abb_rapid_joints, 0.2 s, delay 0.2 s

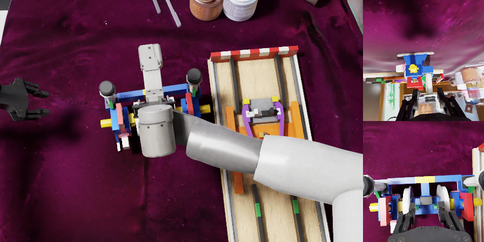R joints 72 7 -91 -81 129 19 -71, 487 94 130, 49 11 -86, 21 -98 -1, 39. L joints -92 58 127 -57 114 17 66, 471 331 144, 15 -69 -70, 98 22 0, 33. Camera 126 13 1113, 32 2 -95, 6 -100 0
T_ROB_R: MoveAbsJ [71.9,6.9,-90.6,-81.0,129.2,19.0,-71.3], vmax, fine, tool0;
T_ROB_R: g_MoveTo 38.7;
T_ROB_L: MoveAbsJ [-91.9,58.1,127.4,-56.5,114.2,17.0,66.4], vmax, fine, tool0;
T_ROB_L: g_MoveTo 33.3;

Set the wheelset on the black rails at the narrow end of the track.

T_ROB_R: MoveAbsJ [72.4,5.3,-93.7,-76.8,129.0,18.7,-67.4], vmax, fine, tool0;
T_ROB_R: g_MoveTo 39.7;
T_ROB_L: g_MoveTo 33.7;
